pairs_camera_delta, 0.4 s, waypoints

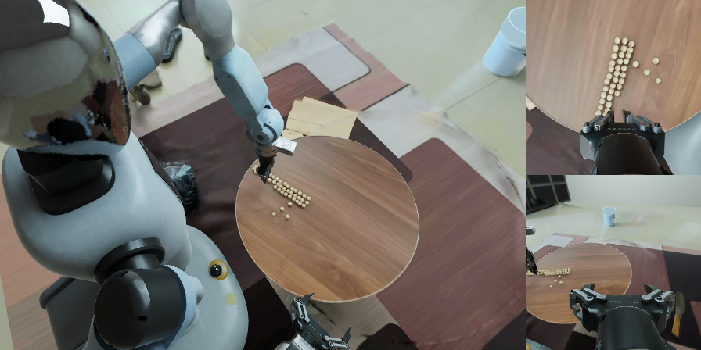R 160 309 848, 56 -22 80, 73 59 -34, 104. L 11 15 1285, 0 52 85, -37 80 -48, 18. Camera 1152, 0 -51 -86

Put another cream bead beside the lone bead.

L: position x=-7 y=-44 z=+38 rotation rx=+0.3 ry=+1.6 rz=+2.1 grip=+1
